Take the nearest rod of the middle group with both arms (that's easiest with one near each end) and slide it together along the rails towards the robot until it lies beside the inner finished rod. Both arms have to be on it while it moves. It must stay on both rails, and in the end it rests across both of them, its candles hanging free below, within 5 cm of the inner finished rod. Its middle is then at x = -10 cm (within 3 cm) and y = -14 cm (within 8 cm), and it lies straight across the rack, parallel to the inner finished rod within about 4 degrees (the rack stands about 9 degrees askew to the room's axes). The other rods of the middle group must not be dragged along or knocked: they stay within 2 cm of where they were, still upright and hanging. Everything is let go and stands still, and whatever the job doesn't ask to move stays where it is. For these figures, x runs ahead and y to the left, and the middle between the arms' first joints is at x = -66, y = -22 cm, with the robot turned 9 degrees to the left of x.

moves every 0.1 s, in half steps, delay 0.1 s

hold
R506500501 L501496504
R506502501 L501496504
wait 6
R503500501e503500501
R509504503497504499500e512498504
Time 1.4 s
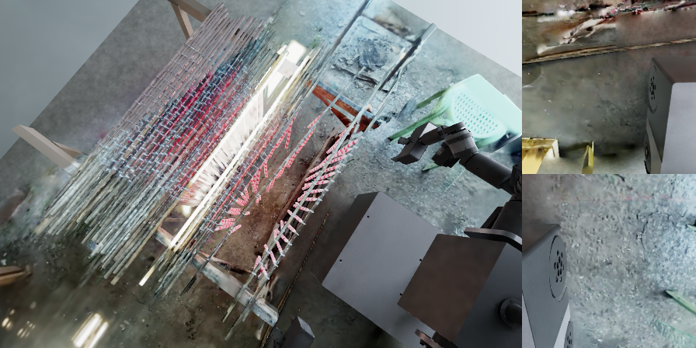C582 R656764313501600500557499582086e701736318 L525721151499600498560502580086e528693108

R520510508495510496500e527498508
R531514510492514496500e540494511
R540518511489518495500e555492513
R547518516488522494500e565486516
R556516517488526494500e575480516
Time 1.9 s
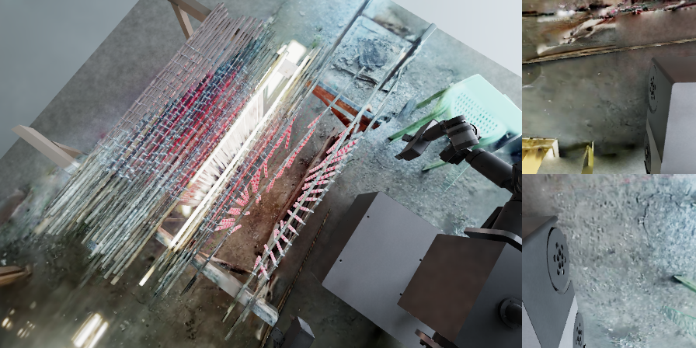C582 R664767316505600493566502575086e711734320 L525721151499600498560502580086e528693108

R563514520488530494500e585474514
R566510522488534494500e591464512
R570504524488540494500e597454510
R571494526488542494500e599442506
R571484529489544495500e599428502
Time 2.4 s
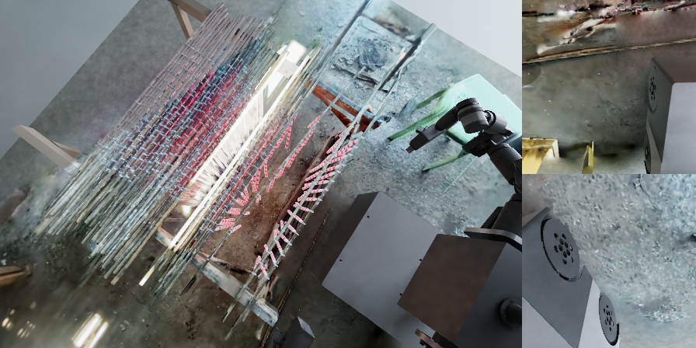C582 R681770321506598480587505549086e735725323 L525721151499600498560502580086e528693108

R567472534493548497500e597416496
R562460540496550498500e591404491
R554448543500550500500e581394487
R545436547504550502500e570382481
R534426552507548503500e556372478
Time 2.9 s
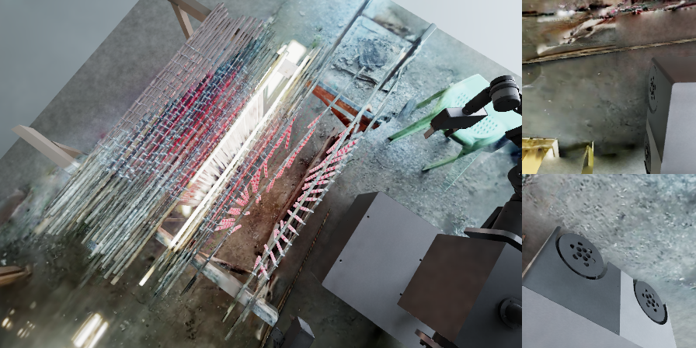C582 R697760331495597475600507504086e758700322 L525721151499600498560502580086e528693108

R520414557509546503500e538366474
R504402558513544505500e521364471
R488392560517542507500e508364465
R470390555518538509500e489368464
R455386551521534510500e474370459
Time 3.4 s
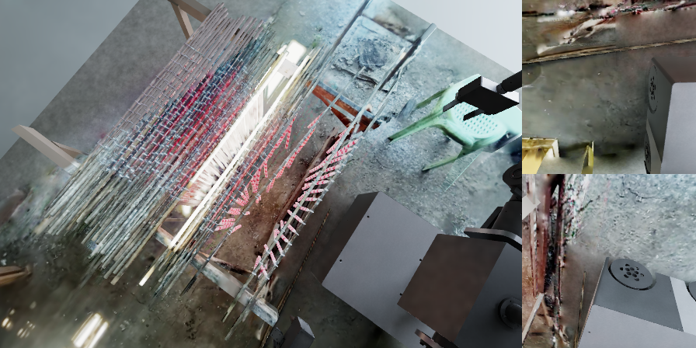C582 R698734347481598491592515464086e766664314 L525721151499600498560502580086e528693108

R440384547522528511500e460376460
R423386536521522512500e447386459
R409390527521518512500e437396458
R399400516521514512500e430408456
R391410505517510515500e426420456
